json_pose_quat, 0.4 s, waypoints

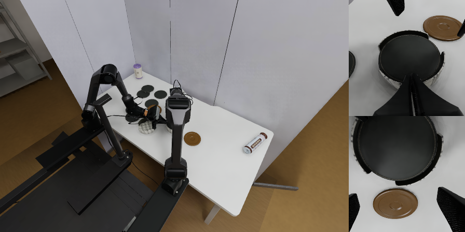R 309 -121 80, -1 -17 -99, 100 1 -1, 99. L 277 -27 49, 49 -70 -52, -82 -57 0, 0. Camera -265 -489 890, 54 39 -74, 59 -81 0
{"right": {"position": [0.309, -0.121, 0.080], "rotation": [0.057, 0.701, 0.708, -0.063], "gripper": 0.099}, "left": {"position": [0.277, -0.027, 0.049], "rotation": [0.227, 0.773, -0.403, 0.433], "gripper": 0.000}}

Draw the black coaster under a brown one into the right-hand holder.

{"right": {"position": [0.311, -0.122, 0.080], "rotation": [0.057, 0.700, 0.709, -0.058], "gripper": 0.100}, "left": {"position": [0.278, -0.029, 0.053], "rotation": [0.232, 0.771, -0.399, 0.439]}}
